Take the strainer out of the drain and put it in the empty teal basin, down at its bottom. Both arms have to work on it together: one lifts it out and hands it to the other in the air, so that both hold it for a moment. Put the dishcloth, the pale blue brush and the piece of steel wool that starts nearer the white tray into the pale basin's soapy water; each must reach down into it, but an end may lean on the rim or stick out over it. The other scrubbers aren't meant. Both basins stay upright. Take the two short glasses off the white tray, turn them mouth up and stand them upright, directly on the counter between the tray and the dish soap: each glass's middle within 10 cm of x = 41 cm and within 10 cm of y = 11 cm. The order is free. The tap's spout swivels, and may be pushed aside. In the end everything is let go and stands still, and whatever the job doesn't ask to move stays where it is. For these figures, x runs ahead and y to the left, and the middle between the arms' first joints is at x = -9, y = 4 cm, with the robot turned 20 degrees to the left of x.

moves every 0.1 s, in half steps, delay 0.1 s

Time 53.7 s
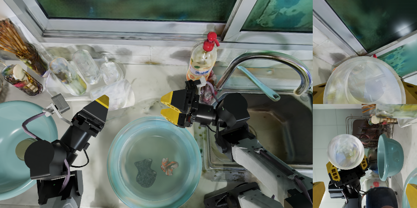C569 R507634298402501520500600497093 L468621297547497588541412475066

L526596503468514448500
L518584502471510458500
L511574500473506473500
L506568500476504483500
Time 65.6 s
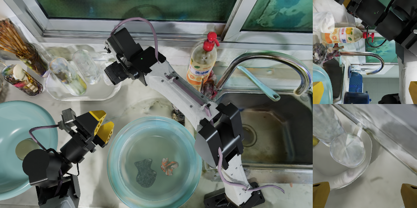C569 R470655343461580546577501564081 L468635288566502575502400501093

R437486497508490507500
R459492496505494504500
R474496497
R478494496
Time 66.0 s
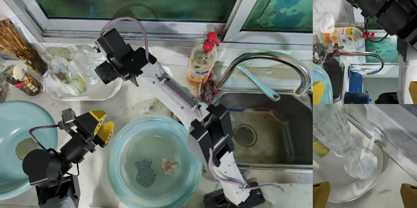C569 R463654343457577547574501567081 L468635288566502575502400501093

R481494495
R481494495
R481494495
R483496494
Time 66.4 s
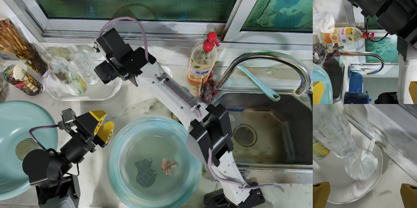C569 R462654343457577547574501567081 L468635288566502575502400501093

R489498496
R496500499
hold
hold
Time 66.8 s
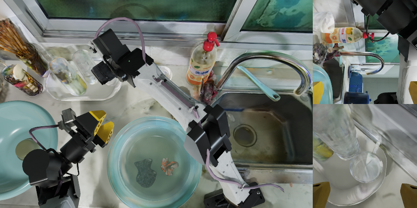C569 R460653342455576547573501568081 L468635288566502575502400501093

hold
R492520510
R484538520
R478562526
R475574529
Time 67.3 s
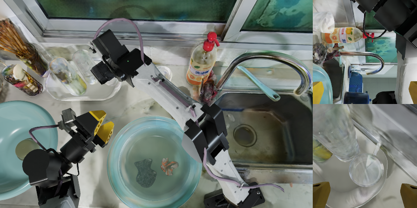C569 R459655343455576547573501568081 L468635288566502575502400501093

R478568526
R481556523
R487540519
R488532517
